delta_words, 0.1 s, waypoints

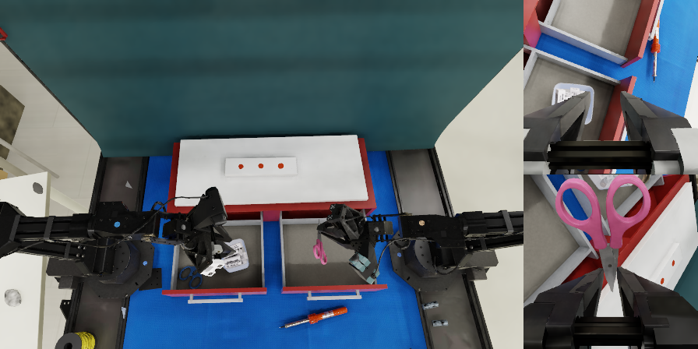R 150 782 194, -73 68 12, -59 -70 39, 12. L -78 733 150, 66 76 -2, 32 -30 -90, 27. Camera 1012, 0 91 41, 100 0 0

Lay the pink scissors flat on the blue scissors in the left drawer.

R left 16 up 39 near 8 tipnear 8 cw 5 tipleft 8 close 12 L right 22 up 34 away 1 tipaway 3 cw 2 tipright 8 close 1
